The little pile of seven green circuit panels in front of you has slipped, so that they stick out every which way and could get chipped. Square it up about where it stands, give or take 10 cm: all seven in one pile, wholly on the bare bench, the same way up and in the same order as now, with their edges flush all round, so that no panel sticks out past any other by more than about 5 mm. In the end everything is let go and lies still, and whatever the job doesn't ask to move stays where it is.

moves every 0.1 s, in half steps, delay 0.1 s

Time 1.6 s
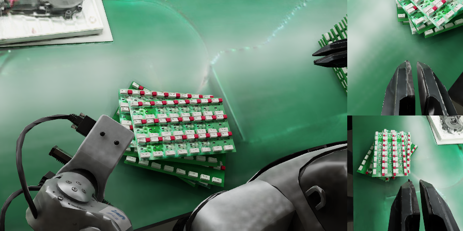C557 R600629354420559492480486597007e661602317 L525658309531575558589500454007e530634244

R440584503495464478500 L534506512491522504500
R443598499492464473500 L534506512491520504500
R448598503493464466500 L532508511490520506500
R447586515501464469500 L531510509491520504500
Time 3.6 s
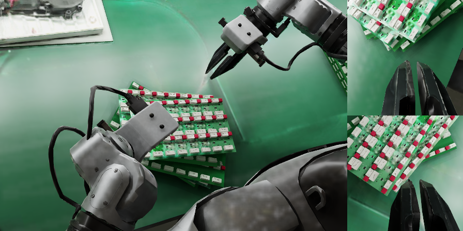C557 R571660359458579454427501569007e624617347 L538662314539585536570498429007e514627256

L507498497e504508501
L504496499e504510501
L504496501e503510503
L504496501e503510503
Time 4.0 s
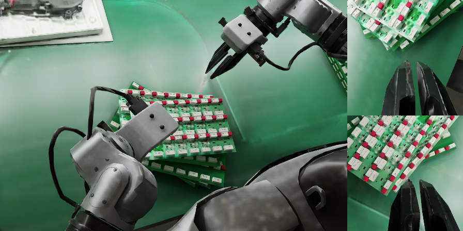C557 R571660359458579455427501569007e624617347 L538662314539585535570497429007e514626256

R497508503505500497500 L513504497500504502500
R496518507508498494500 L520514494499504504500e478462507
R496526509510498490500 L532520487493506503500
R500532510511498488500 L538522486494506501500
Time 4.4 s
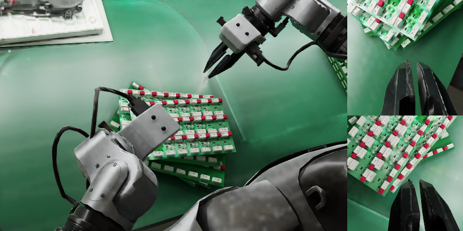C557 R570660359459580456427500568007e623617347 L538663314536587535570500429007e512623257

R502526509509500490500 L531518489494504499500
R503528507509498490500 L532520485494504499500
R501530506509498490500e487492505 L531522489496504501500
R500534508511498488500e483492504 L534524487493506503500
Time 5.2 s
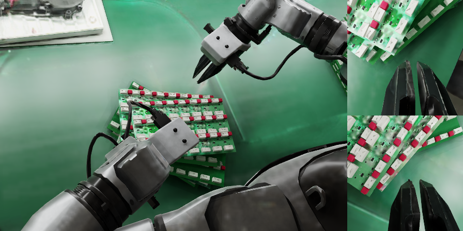C557 R568669361467587463426500567007e618617348 L546670313533590530568500426007e508621267

R505526507510498490500 L522522486493504503500
R501528504510498490500 L525522491493506503500e503520531
R503526505509500490500 L518520492493504505500e501512533
R503524505509500490500 L515522487489502504500
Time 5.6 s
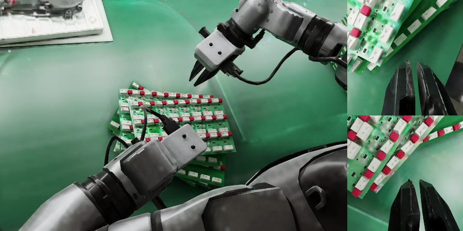C557 R568672361471590467425500566007e616618347 L550673313532591528565501424007e509625271

R503522505509500490500 L509526488487498503500
R505518505506500493500 L497524493490496506500
R505518503503500495500 L488526497490494506500
R506518501 L486526499491492504500e491484510
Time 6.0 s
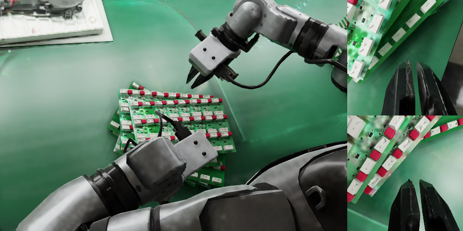C557 R568675362474592470425500566007e615618347 L554674311532591525562500422007e510628274

R504520499 L485528503493492503500e490480510
R507522497 L485530503491490502500
R509522498 L485532501491490502500
R509522498 L480530506492490506500
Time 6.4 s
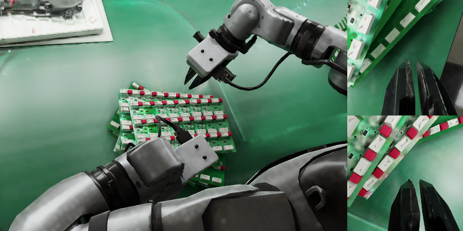C557 R567677362474592470425500566007e614619347 L555677310533591524562499421007e509626275

R507520497 L480526508495490505500
R509520498 L479528503492490506500e496494507
R509520498 L476528505492490506500e496492507
R509520498 L477530503492490506500
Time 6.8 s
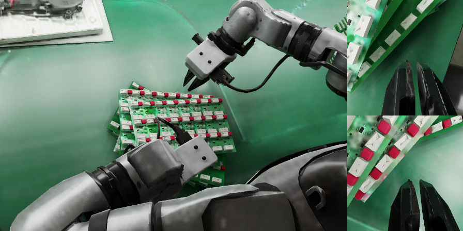C557 R567678362473592470425500566007e613620346 L555678311533591525561499421007e509626276

R509522498 L478530499491490504500
R509522498 L477530503493490505500
R509522498 L475530502492490506500
R509522498 L475530502494490507500
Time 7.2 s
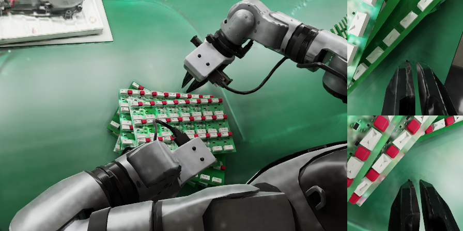C557 R567680362473592470425500566007e612621346 L556680311534591524562498421007e509626276

R509518496 L477528503494490507500
R511516496 L477524503492492506500
R509512496 L475522502492492506500
R509512498 L477520503492492506500
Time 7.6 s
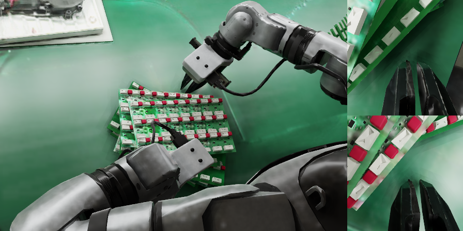C557 R567681362473592470425500566007e611621346 L556681311534591524562498422007e509626276

R509510498 L475520502494490507500
R509510498 L475520502494490507500
R507508497 L481516502495492505500
R507508497 L487510501497496503500
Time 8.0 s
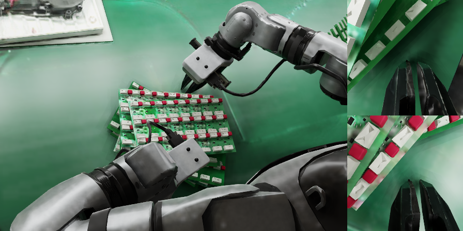C557 R567682362474592471425500566007e611621346 L554682311532592523564498423007e509626276

R507508497 L490508500
R507506497 L490506500
R507506497 L490506500
R507506497 L490508500
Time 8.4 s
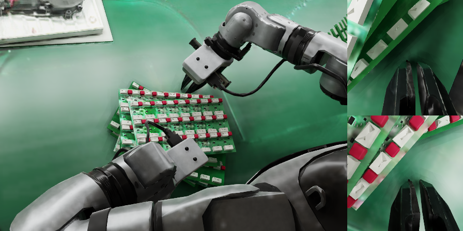C557 R567682362474592471425500566007e611621346 L554682311532592523564497423007e509626276

R507506497 L490508500
R507506497 L490508500
R507506497 L490508500
R504506499 L490506500
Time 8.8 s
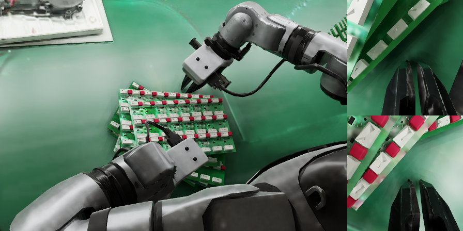C557 R567682362474592471424499566007e611621346 L554682311532592524564497423007e509626276

R505506497 L490508500497496503500
R504506499 L490508500
R505506497 L490506500
R505498497 L490498500
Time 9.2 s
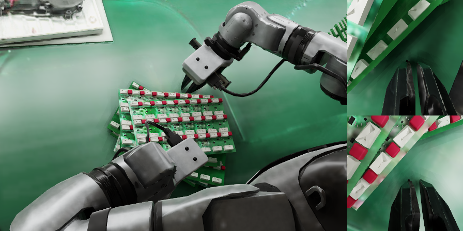C557 R567682362474592471424499565007e611621346 L554682311532592524564497423006e509626276

R505492497 L487490503499496506500
R508492494 L485492511
R506494493 L485494519500496502500
R502494490 L482500527
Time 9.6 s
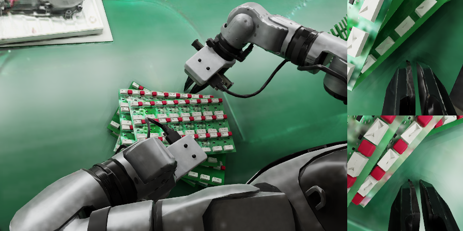C557 R569682361476593471425501566007e613621346 L552681313529593524565499424006e509625277

R502494490 L479502528498494500500
R499494494 L484500525
R500494492 L482500527500494500500
R502496492 L481500529500494500500
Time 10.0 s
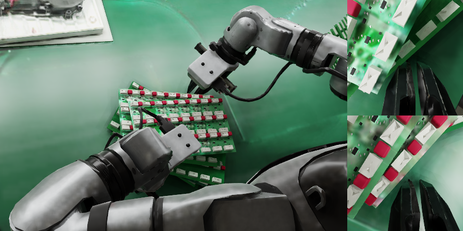C557 R571682360476593471425501566007e616621346 L550681316530593522566497425006e508625278

R500496492 L481500530502494500500
R500494492 L480498532504494501500
R500494492500498502500 L482498533504494501500
R500494492 L482498533503494503500
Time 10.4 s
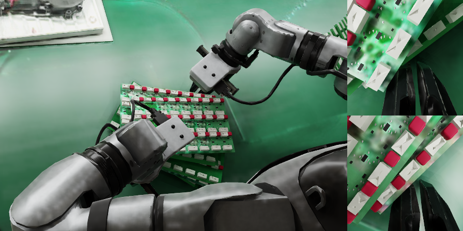C557 R572682358476593471425501566007e618621346 L548681319530593522568496426006e508624280

R499496496 L486498526503494503500
R499496494 L486498526503494503500
R499494494 L486498527504494501500
R500494492 L485498529504494501500
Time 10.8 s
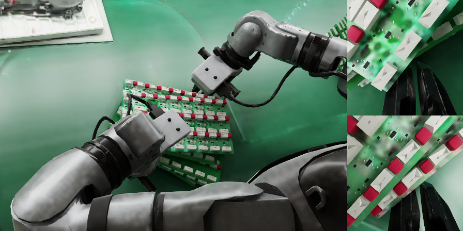C557 R572682358476593471424501566007e619621346 L547682321529593522569495427006e508624281

R497496493 L485496529506496501500
R497496493 L487496528506496501500
R497494495 L488496526506496501500
R497494493 L488496526506496501500
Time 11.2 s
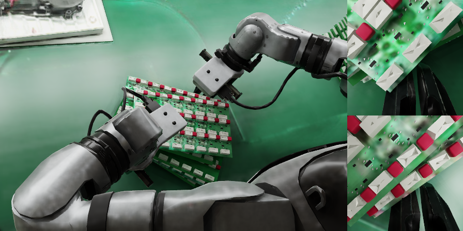C557 R573682357476593471424501566007e620621346 L545682323529593522570496428006e508624282

R497494493 L490496524506496501500
R497496493 L490496524504496501500
R497496495 L490496524
R497496495 L488496526504496501500
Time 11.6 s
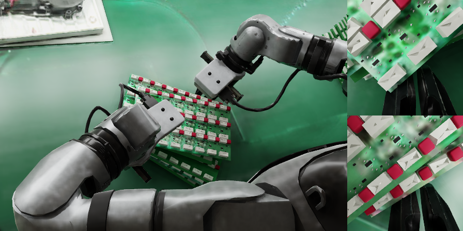C557 R573682356476593471424501566007e621621346 L544682325529593523570496429006e508624283

R497496495 L491496523506496501500
R497494495 L491496523506496501500
R497494495 L490494524506496501500
R497496493 L490494526506496501500
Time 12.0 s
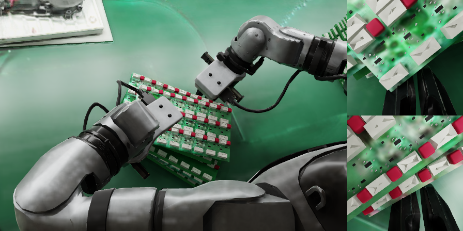C557 R574682355476593471424501566007e622621346 L544682326528593523571496430006e508624284

R497496493 L490494526506496501500
R495494495 L491496523
R495494497 L494496519
R495496497 L494494517
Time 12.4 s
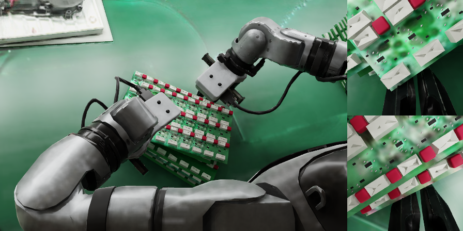C557 R574682355476593471425501566007e622621346 L543682327528593523571496430006e508624284

R495496497 L494494517
R494494499 L494494517
R494494499 L494494515
R496496499 L497494514
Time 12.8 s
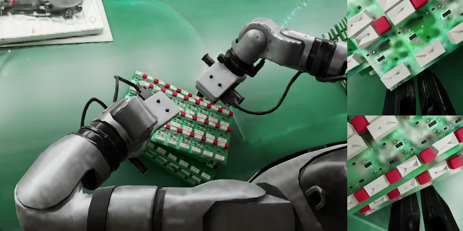C557 R574682355477593471424501565007e622621346 L542682328528593524572496430006e508624285

R496496501 L498496510
R496496501 L498496508
R497496503 L499496506
L499498504
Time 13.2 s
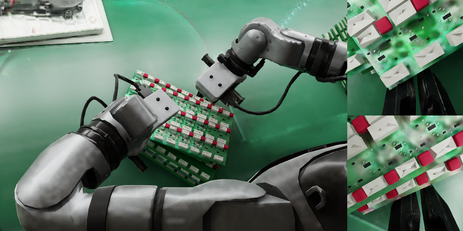C557 R574681354476593471424501565007e623621345 L542682329527593525572497431006e508624285

hold
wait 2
R500500498 L496500509500498500500
R503500495502498500500 L494500517
R503500495 L494500515
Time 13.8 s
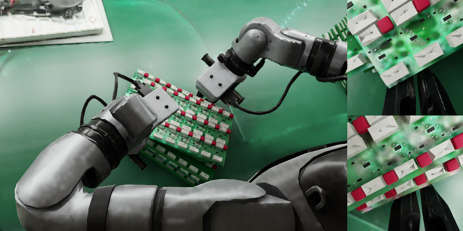C557 R574681354476593471424501565007e623621345 L542681331527593526573498431006e508624285

R502502490 L495502511498496500500
R505504489 L493504511
R506504485 L493502515
R505504487 L494502517502496500500
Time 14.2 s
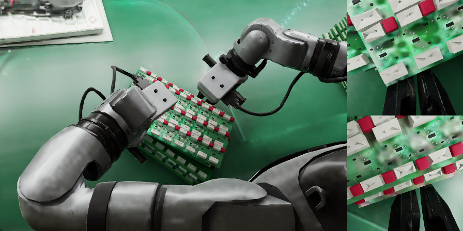C557 R574680353475593471424499565007e624620345 L541681332528593524573495432005e509624287

R505506487 L492502519503496503500
R507506489 L491502523505496503500
R507506487498498498500 L490502524507494504500
R507506487 L487502528509494504500
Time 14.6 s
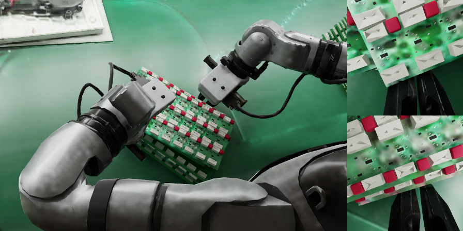C557 R574680353475593472424499565007e625620345 L541681332529593522573493433004e509624288

R507508487 L487502530509494506500
R507508487 L496500519
R500500500500500500500 L500500500500500500500
R500500500 L500500500
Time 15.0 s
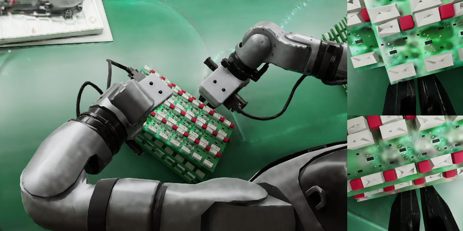C557 R574680352475593471423499564007e625620345 L539681335526593526576497435006e509624288

L503498497
L503500497
L503500497
L503500497
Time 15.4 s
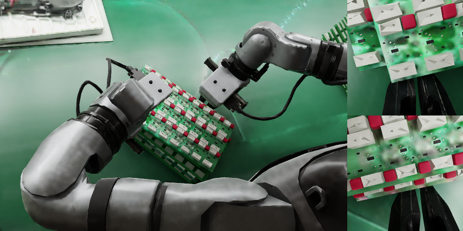C557 R574680352475593471423499564007e625620345 L539681336526593527576498435006e509624288

R502500502 L500500492
R505500507 L498500489
R508500512 L496500483
R510500519 L494504472
R504500519500498500500 L505504468496496499500
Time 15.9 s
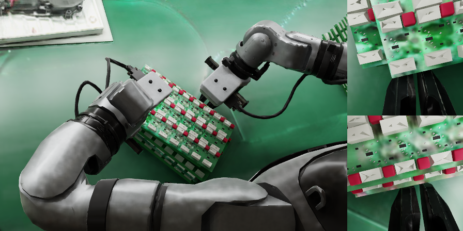C557 R575680353475592471423499564007e625620345 L539681335526593528576499435006e509624288

R498500518500494500500 L515504469
R495500513500494500500 L520504468496494499500
R498500508 L514504474
R500502508500496498500 L514502476496496499500
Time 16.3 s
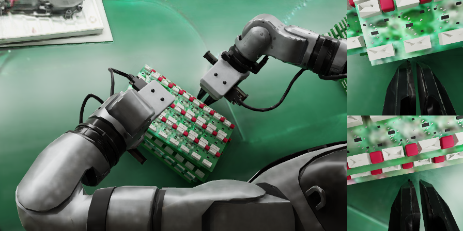C557 R574680355475592470422499562007e623620346 L540681332525592529578499437006e509625285

R496500507 L514504476496496499500
R496500509500494498500 L517504471494496499500
R498502510 L516504473494496499500
R498502508 L514504474494498501500
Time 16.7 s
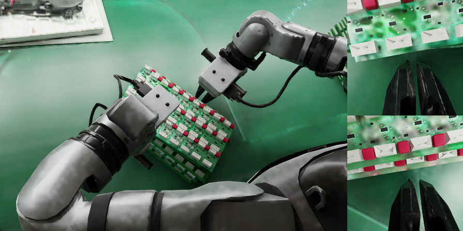C557 R573680357476592469420499560007e621620346 L543680330524592531580500439006e509626283

R500502508500496498500 L514506474494498501500
R501502506 L512506474492498498500
R501502506 L512506474492498498500
R503502505 L509506477494500499500
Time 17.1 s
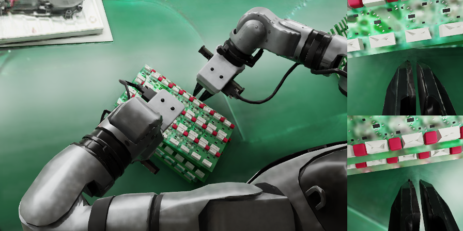C557 R573680358476592469419499559007e619620346 L544680328523592532581500442006e510628282

R501502504500496498500 L511506478494500499500
R499500504 L511508478494500499500
R499500504 L511508478492500498500e498496502
R499502504 L513508478492500498500e498494502
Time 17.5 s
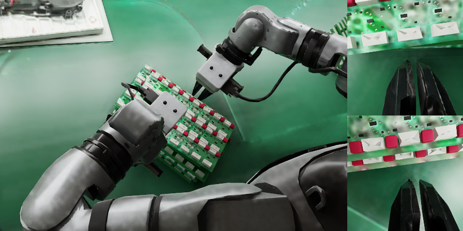C557 R572680358477592469418499558007e618620346 L546680328522592533582500443006e511629282

R499502504500496498500 L516508477492500498500
R499502504 L514510474492498500500
R501502504 L514508474492500498500
R499502504501496496500 L514508473492500498500
